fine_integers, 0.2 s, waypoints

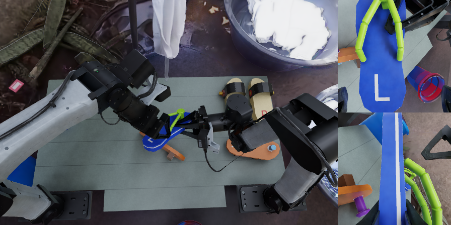R 219 -46 229, -8 99 -12, 60 14 79, 20. L 203 25 305, -22 -47 -86, -52 -68 51, 94. Camera 55 3 883, 31 -3 -95, -3 -100 2
21880,-4632,22915,-5886,-19643,-16952,1987,20329,2535,30475,24761,-7961,-994,9371

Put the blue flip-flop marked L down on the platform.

21859,-4627,22927,-5873,-19644,-16961,0,20768,3217,28906,25078,-7622,-1250,9441
